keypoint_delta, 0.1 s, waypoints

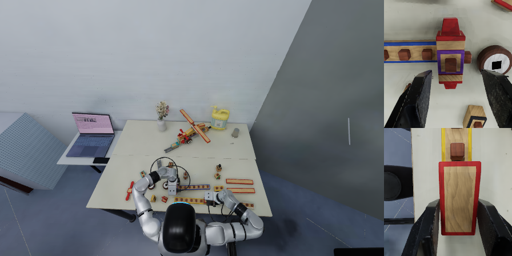R 108 1011 242, -47 88 2, 6 1 100, 31. L -124 987 338, 0 100 -2, -100 0 -2, 50. Camera 1066, 0 76 65, 100 1 0

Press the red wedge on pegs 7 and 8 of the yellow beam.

R502513500500499531496498469 L500501500505499501496499500
